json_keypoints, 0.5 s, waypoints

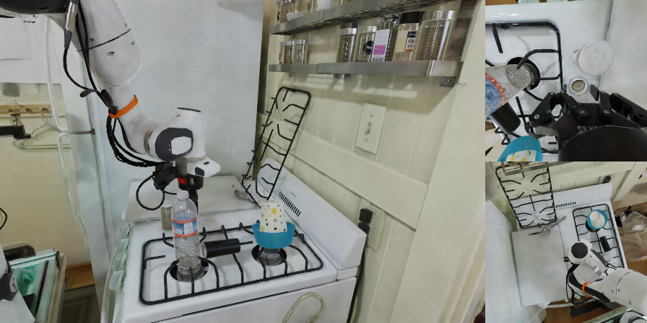R 458 161 49, 0 -1 -100, 22 98 -1, 60. Camera 247 -543 505, 45 83 -33, 89 -46 5
{"arm": {"points": [457.6, 162.5, 168.8, 449.0, 122.2, 49.2, 466.3, 200.6, 48.5]}}

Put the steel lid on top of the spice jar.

{"arm": {"points": [457.7, 163.6, 156.2, 449.6, 126.3, 36.3, 466.0, 200.2, 36.1]}}
